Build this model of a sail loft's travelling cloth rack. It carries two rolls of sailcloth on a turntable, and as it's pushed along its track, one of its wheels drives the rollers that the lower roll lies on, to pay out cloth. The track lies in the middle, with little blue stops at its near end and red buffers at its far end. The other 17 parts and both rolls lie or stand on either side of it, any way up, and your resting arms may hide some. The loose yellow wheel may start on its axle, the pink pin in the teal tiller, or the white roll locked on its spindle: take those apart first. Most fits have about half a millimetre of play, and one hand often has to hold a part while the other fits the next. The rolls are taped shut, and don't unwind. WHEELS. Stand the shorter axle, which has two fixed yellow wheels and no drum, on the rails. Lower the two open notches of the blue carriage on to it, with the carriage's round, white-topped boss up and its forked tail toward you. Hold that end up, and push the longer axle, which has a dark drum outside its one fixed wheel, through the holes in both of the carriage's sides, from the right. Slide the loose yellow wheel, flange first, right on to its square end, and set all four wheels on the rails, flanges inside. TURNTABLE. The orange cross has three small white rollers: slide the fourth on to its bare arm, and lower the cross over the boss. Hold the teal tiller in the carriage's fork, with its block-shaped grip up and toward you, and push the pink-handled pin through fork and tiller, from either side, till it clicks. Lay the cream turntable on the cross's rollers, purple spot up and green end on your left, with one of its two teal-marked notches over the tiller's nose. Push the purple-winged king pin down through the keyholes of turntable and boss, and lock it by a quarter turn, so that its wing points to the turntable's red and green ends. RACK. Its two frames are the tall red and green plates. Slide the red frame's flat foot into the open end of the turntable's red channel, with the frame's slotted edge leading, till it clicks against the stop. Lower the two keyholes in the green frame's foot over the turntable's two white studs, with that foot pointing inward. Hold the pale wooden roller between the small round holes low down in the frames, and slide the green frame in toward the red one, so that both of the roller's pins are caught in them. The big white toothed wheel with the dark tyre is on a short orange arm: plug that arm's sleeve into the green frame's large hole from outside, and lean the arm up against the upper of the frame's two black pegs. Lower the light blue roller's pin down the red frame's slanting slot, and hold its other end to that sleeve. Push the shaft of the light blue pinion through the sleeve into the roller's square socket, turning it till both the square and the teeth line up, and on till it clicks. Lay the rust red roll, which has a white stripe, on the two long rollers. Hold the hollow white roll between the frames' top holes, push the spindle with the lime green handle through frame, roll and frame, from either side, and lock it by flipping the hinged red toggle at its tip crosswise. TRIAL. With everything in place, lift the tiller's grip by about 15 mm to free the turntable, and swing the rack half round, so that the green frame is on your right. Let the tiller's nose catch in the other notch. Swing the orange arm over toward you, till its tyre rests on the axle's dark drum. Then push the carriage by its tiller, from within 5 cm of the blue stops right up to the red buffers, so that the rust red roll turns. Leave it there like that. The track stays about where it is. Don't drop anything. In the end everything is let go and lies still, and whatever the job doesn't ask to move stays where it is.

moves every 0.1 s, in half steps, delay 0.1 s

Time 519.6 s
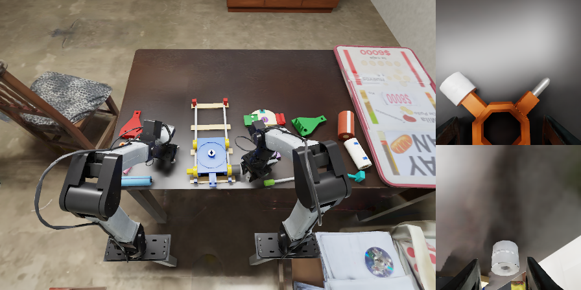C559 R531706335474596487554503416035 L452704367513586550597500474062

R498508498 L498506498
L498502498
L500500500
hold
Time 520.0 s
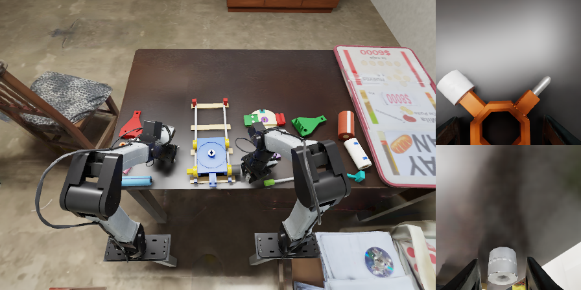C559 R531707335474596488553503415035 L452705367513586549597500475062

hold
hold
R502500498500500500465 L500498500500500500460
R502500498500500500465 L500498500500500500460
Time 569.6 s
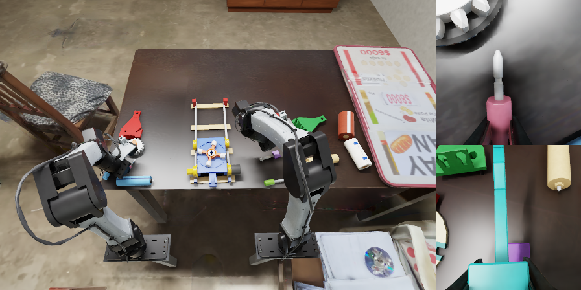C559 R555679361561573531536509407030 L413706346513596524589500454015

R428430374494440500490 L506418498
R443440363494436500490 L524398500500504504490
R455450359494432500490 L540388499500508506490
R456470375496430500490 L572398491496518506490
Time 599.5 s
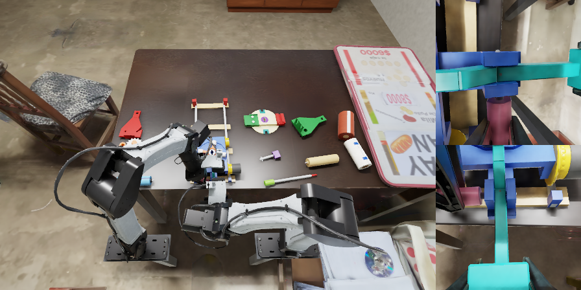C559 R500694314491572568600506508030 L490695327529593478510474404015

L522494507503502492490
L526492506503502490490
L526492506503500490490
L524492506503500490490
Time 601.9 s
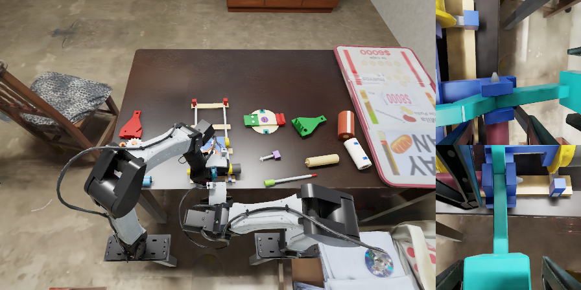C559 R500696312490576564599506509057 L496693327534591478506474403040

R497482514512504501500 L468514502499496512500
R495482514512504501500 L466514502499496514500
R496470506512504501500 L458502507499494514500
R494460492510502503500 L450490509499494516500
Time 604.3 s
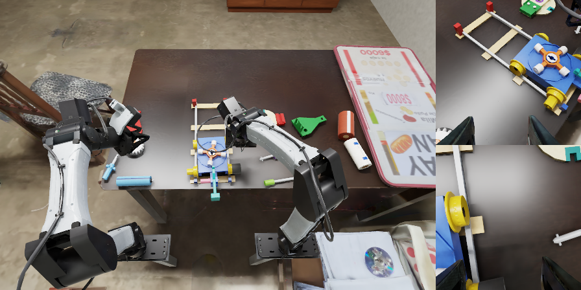C559 R527680366505593536600497494057 L445646349558560555570497429040

R574488618513472519500 L483512491502494506500
R580486615517472517500 L483514491502494506500
R585492609521474515500 L486510493502496506500
R589496609523478513500 L488508497502498506500
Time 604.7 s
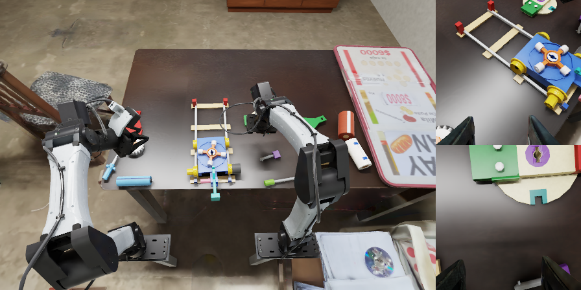C559 R547682381499593537600501498057 L444647348557560556571498430040

R591510602523482513500 L492506501
R591520602523486511500 L494506500
R582522593523490509500 L496504500
R576520585523490509500 L496504500
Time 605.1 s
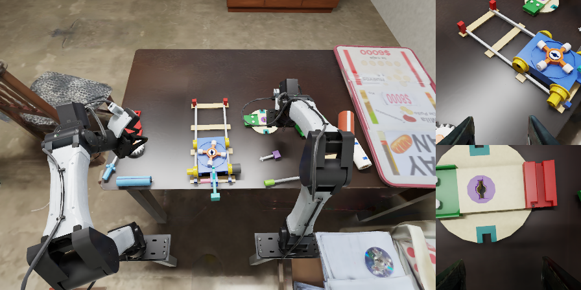C559 R566690392498592540600503498057 L444647348556560557571499430040

R549504569523490509500 L496504500
R528490560522490507500
R505478550520490507500
R493474545518490507500
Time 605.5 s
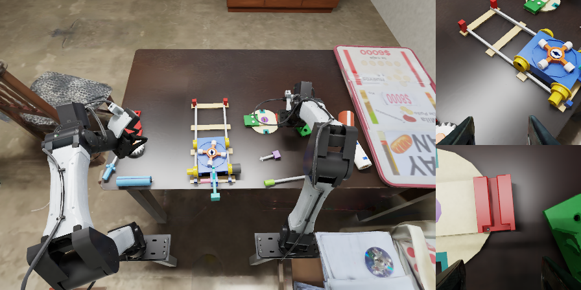C559 R575694396498591542600503499057 L443648348555561557572500430040

R486474539516492507500
R486478535514492507500
R486480531515492509500
R486480531515494509500
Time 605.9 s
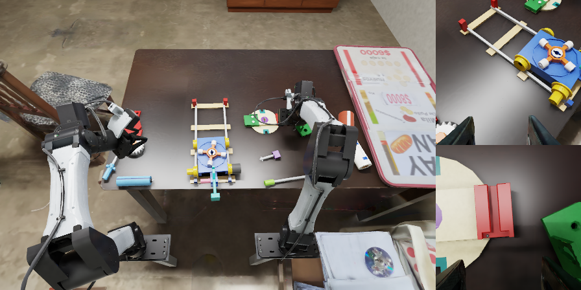C559 R575693397497590544600503500057 L443648348555561557572500430040

R488482527512494507500
R493486520508496503500
R497492510
hold
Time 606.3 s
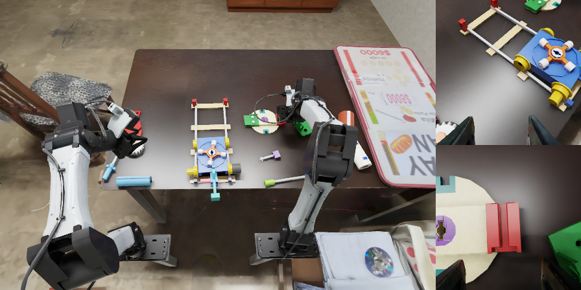C559 R573691401493587549600506503057 L443648348555561557572500430040

R500504498
R502504496
R502502496
R502502496
R502502498
R502502496
R502502498
R502502498
hold
R498514504
R495524512
R495536522
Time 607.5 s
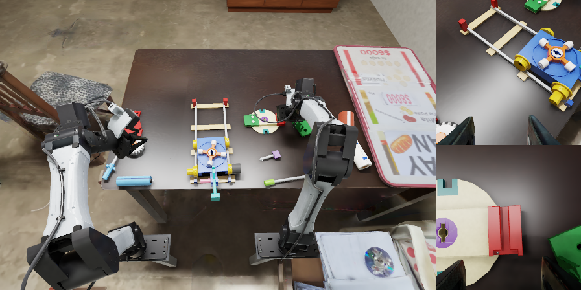C559 R573692401493587548600506503057 L443648348555561557572500430040

R498536528
R500526530
R500514530508502497500
R500506528508502497500
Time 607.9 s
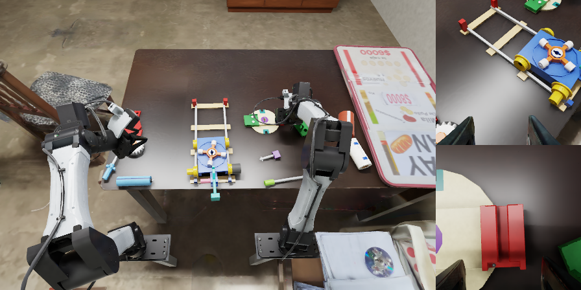C559 R573700403492589546600507503057 L443648348555561557572500430040

R498504528508502497500
R498506524506502498500
R497502520
R497502518
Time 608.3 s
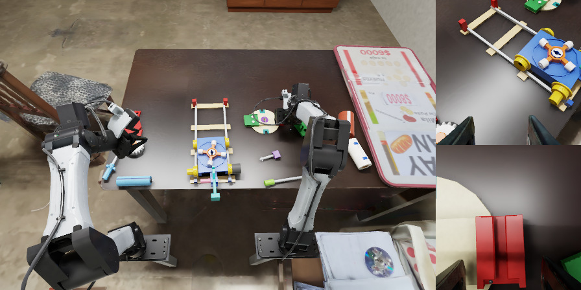C559 R573702405493588547600507503057 L443648348555561557572500430040

R495502520
R495502520
R495500516
R497498512
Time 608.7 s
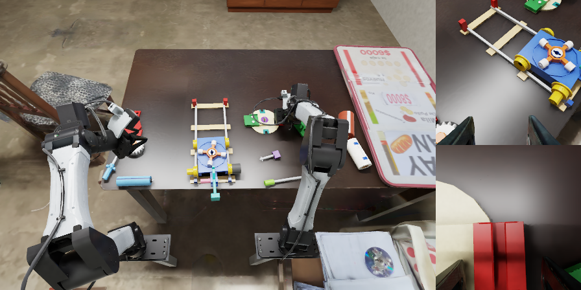C559 R573703406493588547600507503057 L443648348555561557572500430040

R497496512
R497496510
R497496510
R497496510
R497496508
R498496506
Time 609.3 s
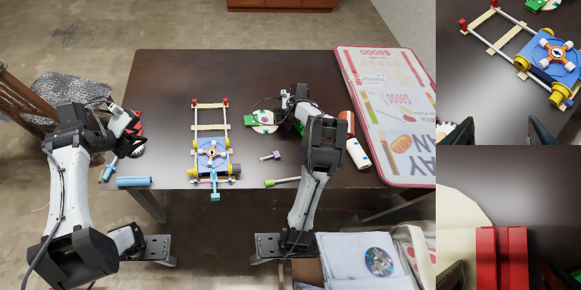C559 R573703407492587548600506504057 L443648348555561557572500430040

hold
R504498502
hold
hold
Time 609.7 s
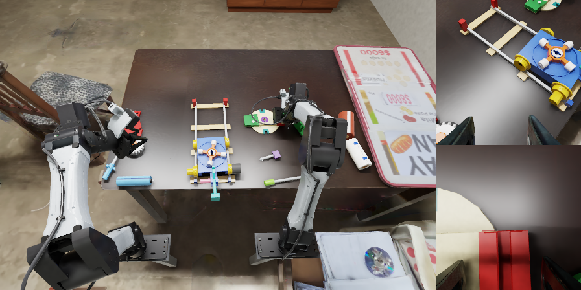C559 R573703408493587549600506503057 L443648348555561557572500430040

hold
hold
R500500500500500500460
R500500498500500500460
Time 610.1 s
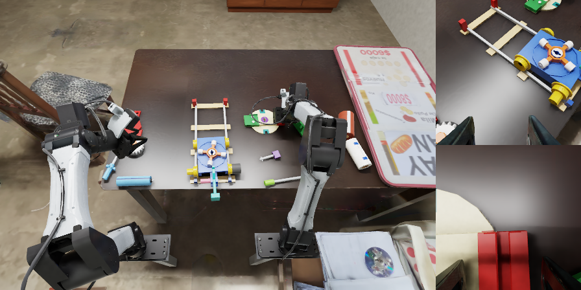C559 R573703408493587549600506503040 L443648348555561557572500430040

R500500500500500500460
R500500498500498502465
R500500498500498502465
R498502498500498502465
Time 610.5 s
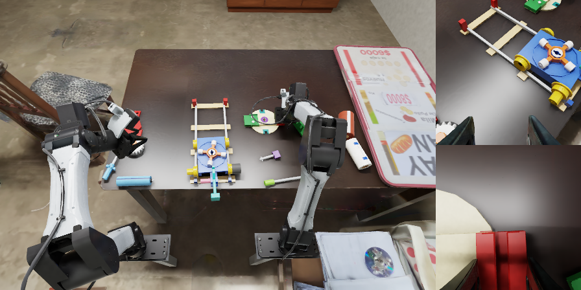C559 R573703408494587549600505503036 L443648348555561557572500430040

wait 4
R498484500
R498468500500500500490
R494440498
R492412497
R471388486
R450368477504498500490
R419354451
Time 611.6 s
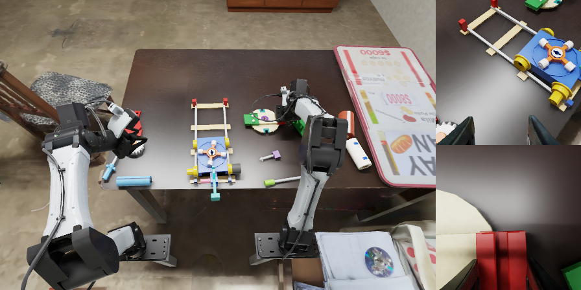C559 R571698406494589544600505503036 L443648348555561557572500430040

R398340438508500499490
R393338423512502499490
R398356402508504501490
R408392384502506502490
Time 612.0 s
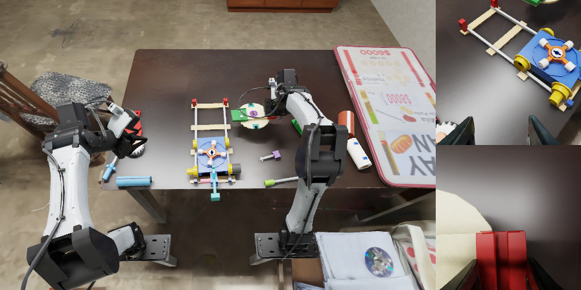C559 R552677399491587549599505510036 L443648348555561557572500430040

R416420377498510500490
R412454377496510500490
R404474382496512500490
R402490384498512500490
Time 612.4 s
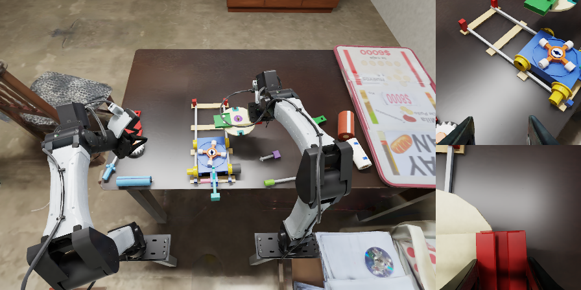C559 R533671382490588546599505512036 L443648348555561557572500430040

R404498386502514502490
R423500391506514502490
R437498400510516503490
R466498434512518503490
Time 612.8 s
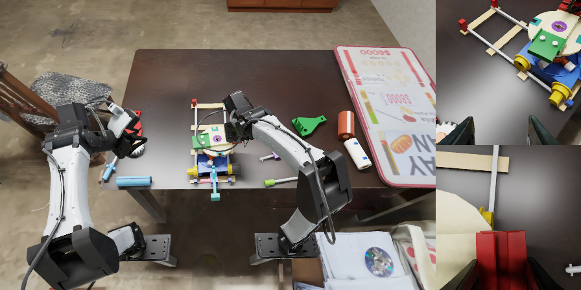C559 R515678362490591541599504515036 L443648348555561557572500430040

R486500465516518505490
R502498494518516507490
R511494509518516507490
R509478513518512507490
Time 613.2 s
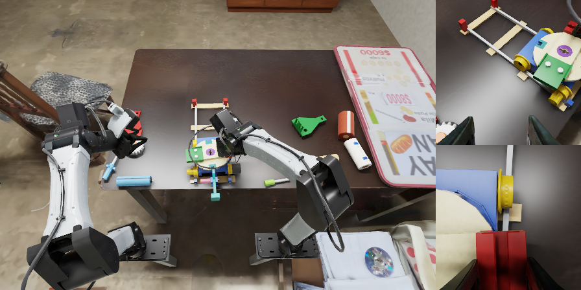C559 R512683357492591541599504511036 L443648348555561557572500430040

R511476509516510505490
R512474507514508503490
R512472505512508501490
R512472503512508501490
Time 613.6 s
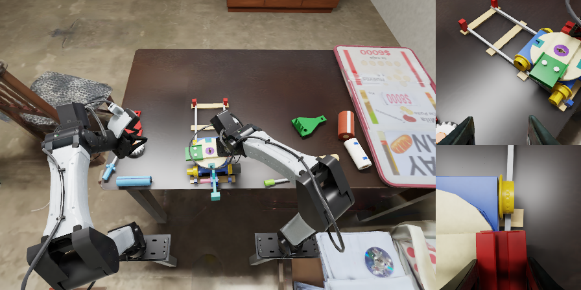C559 R512684357491590543599505511036 L443648348555561557572500430040

R512472503512508501490
R512474503510508501490
R506478504508504501490
R502488504
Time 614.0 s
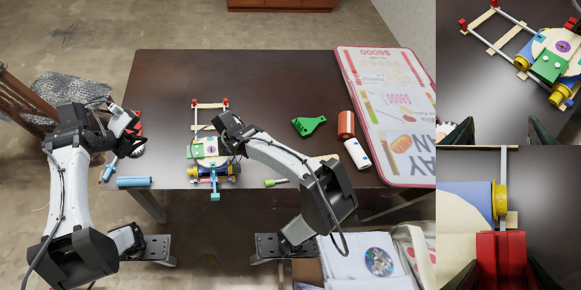C559 R514681358492588547600505507036 L443648348555561557572500430040

R500496502
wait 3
R500506502500502502490
R502510504
R502516502
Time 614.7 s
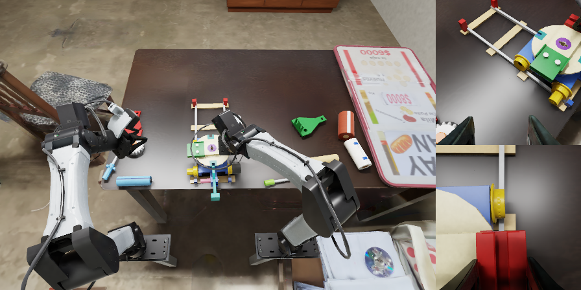C559 R514680358493587548600505507036 L443648348555561557572500430040

R500520502
R498516502
R496516504
R496518504
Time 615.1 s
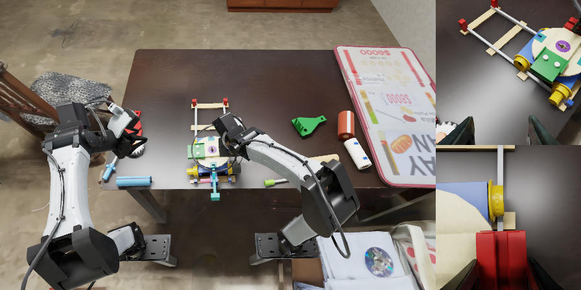C559 R514682358492587548600505507036 L443648348555561557572500430041

R498518504
R498516502
R498512504
R498510504
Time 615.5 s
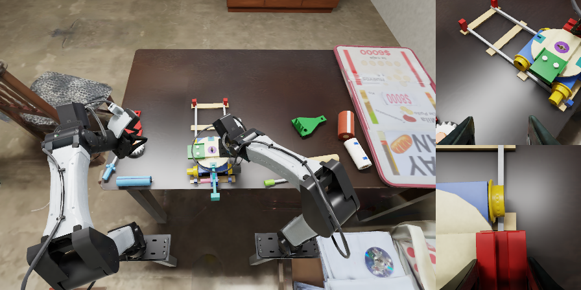C559 R514683358492587549600505507036 L443648348555561557572500430041

R498510502
R498510502
R500510502
R500512500
R500510500
R500510500
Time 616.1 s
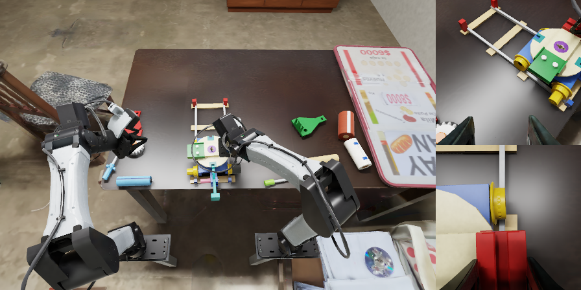C559 R514683358492587549600506507036 L443648348555561557572500430041

R500510500
R500506500
hold
hold
